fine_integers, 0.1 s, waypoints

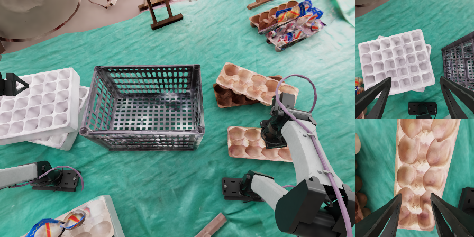R 192 -488 106, 5 -28 -96, -99 -10 -2, 54. L 276 449 314, 49 2 -87, 2 -100 -1, 90. Camera -20 -138 788, 38 4 -92, 5 -100 -2
19194,-48844,10624,21838,-19712,3394,5437,27600,44873,31399,-30246,-210,-8011,8960

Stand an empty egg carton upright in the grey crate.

18448,-49446,9690,20673,-20455,3186,5178,27600,44872,31401,-30246,-210,-8011,8960
